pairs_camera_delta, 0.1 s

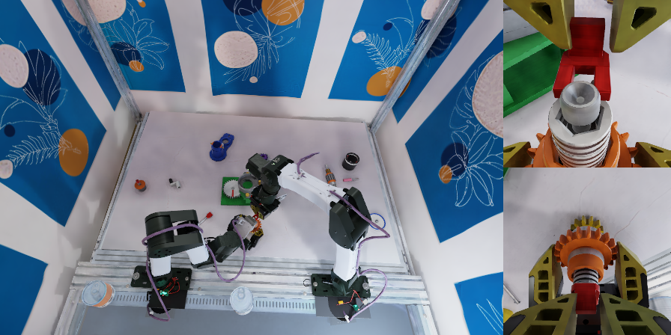R 26 161 938, -26 70 67, 69 61 -38, 12. L 3 218 989, 63 -38 68, 74 58 -36, 64. Camera 991, 3 -55 -84

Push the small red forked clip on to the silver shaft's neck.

R: position x=-2 y=+8 z=+6 rotation rx=-0.7 ry=+0.7 rz=-0.4 grip=-12 | L: position x=+0 y=+0 z=+0 grip=-13
